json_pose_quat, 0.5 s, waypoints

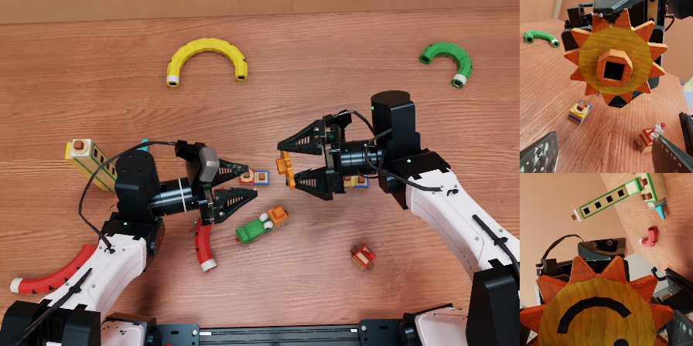R 282 -21 218, 2 98 -22, -44 -19 -88, 81. L 260 52 196, 22 -97 -13, -90 -26 36, 56. Camera 19 24 908, 34 1 -94, -2 -100 -1
{"right": {"position": [0.282, -0.021, 0.218], "rotation": [0.611, -0.758, 0.181, 0.136], "gripper": 0.081}, "left": {"position": [0.260, 0.052, 0.196], "rotation": [0.499, 0.664, -0.351, 0.432], "gripper": 0.056}}

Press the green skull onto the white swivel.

{"right": {"position": [0.288, -0.069, 0.225], "rotation": [0.612, -0.759, 0.176, 0.135], "gripper": 0.040}, "left": {"position": [0.257, 0.044, 0.194], "rotation": [0.350, 0.710, -0.456, 0.406]}}
